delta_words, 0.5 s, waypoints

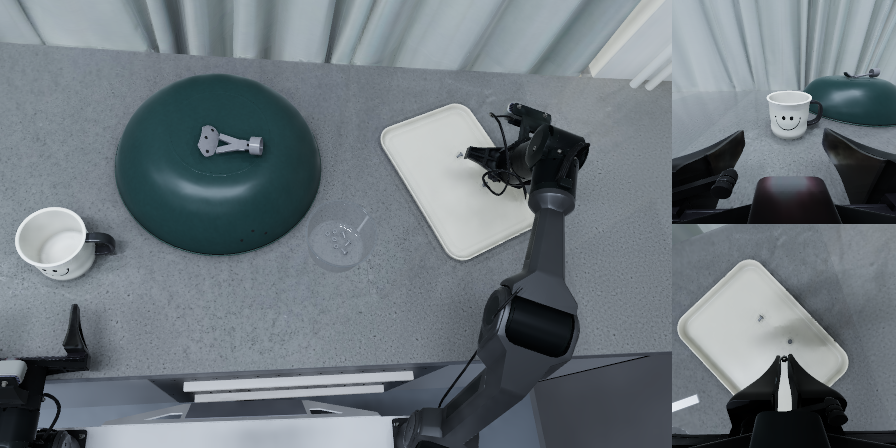R 418 757 459, 8 93 36, 96 1 -26, 8. L -304 778 176, -8 12 99, 100 2 7, 100. Camera 847, 15 90 40, 99 -16 0

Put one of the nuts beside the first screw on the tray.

R right 16 down 48 away 5 tipnear 3 cw 2 close 5 L right 0 tipaway 0
